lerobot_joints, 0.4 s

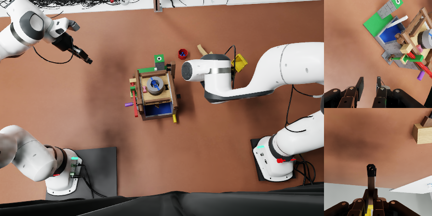R joints 15 0 38 -135 -45 98 -37, 363 -338 230, 31 -74 -60, 92 39 0, 12. L joints -43 -9 34 -132 -28 114 45, 433 351 273, -20 -50 -84, -58 -63 51, 27. Camera -165 28 1171, 35 -1 -94, -6 -100 -1
{"right_j1.pos": 15.2, "right_j2.pos": 0.2, "right_j3.pos": 38.5, "right_j4.pos": -135.4, "right_j5.pos": -44.8, "right_j6.pos": 98.0, "right_j7.pos": -36.7, "right_grip.pos": 14, "left_j1.pos": -42.9, "left_j2.pos": -9.2, "left_j3.pos": 34.4, "left_j4.pos": -132.2, "left_j5.pos": -28.5, "left_j6.pos": 114.0, "left_j7.pos": 45.5, "left_grip.pos": 30}

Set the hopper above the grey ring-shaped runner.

{"right_j1.pos": 18.3, "right_j2.pos": 3.5, "right_j3.pos": 40.3, "right_j4.pos": -126.7, "right_j5.pos": -40.2, "right_j6.pos": 90.7, "right_j7.pos": -15.7, "right_grip.pos": 0, "left_j1.pos": -42.9, "left_j2.pos": -9.2, "left_j3.pos": 34.4, "left_j4.pos": -132.2, "left_j5.pos": -28.5, "left_j6.pos": 114.0, "left_j7.pos": 45.5, "left_grip.pos": 30}
